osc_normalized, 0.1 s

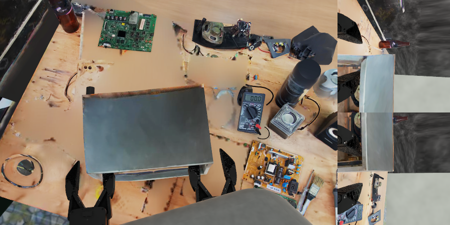R 346 -97 164, 99 7 -11, 7 -100 -1, 55. L 330 196 163, 99 6 -12, 6 -100 0, 55. Camera 147 9 975, 36 -1 -93, -3 -100 0

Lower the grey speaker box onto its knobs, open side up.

[0.003, -0.006, -0.004, -0.008, 0.009, -0.006, 0.67, 0.000, 0.000, 0.000, 0.005, -0.002, -0.005, 0.67]
